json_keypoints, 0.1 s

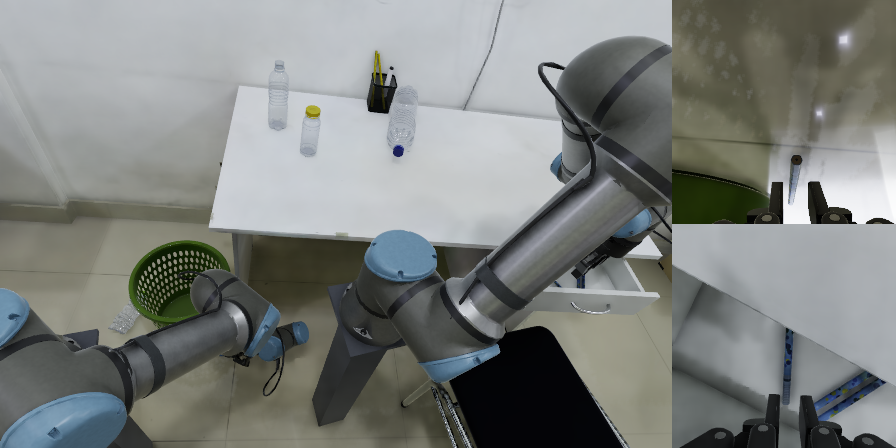R 6 -896 699, 0 1 -100, 20 -98 -1, 16. L 272 -4 31, 20 75 -64, -98 20 -8, 19. Camera -332 0 1478, 58 -29 -76, -28 -95 15
{"right": {"points": [5.4, -897.3, 818.8, 1.9, -878.7, 698.9, 9.2, -913.8, 698.6]}, "left": {"points": [248.0, -93.2, 106.9, 252.7, 0.2, 29.1, 291.0, -7.5, 32.1]}}

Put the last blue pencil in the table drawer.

{"right": {"points": [5.3, -897.3, 818.6, 1.8, -878.6, 698.8, 9.2, -913.8, 698.5]}, "left": {"points": [249.9, -92.1, 104.3, 253.9, 1.1, 26.3, 291.5, -6.5, 28.6]}}
